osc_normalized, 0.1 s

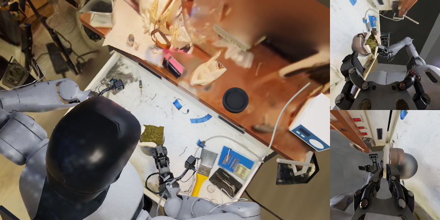R 270 -41 113, 65 74 -14, -11 -9 -99, 8. L 290 101 176, 24 -96 -12, -2 -13 99, 121. Camera 37 -237 1659, 23 16 -96, 58 -81 0

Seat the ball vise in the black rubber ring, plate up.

[0.000, 0.000, 0.000, 0.000, 0.000, 0.000, 1.00, -0.034, 0.011, -0.074, 0.021, 0.057, 0.016, -1.00]
